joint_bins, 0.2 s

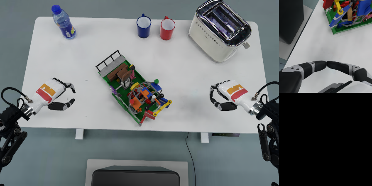R joints 22 -54 76 88 -96 39 19, 411 -273 224, -2 55 -84, 89 38 23, 0, tips -8 122 200, -9 146 202, -16 119 145, -37 123 145, -55 128 144. L joints -9 53 -77 -94 99 -15 -21, 404 261 209, 6 -60 -80, 91 -29 29, 27, tips -16 120 184, -11 176 185, 1 134 131, 21 141 129, 39 150 128. Camera 182 -12 1023, 29 1 -96, 4 -100 0

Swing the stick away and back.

128 128 128 128 128 128 128 0 128 128 128 128 128 128 128 128 128 128 128 128 128 128 128 121 134 129 135 128 119 119 89 128 128 128 128 128 128 128 128 128 128 128 128 128 128 128
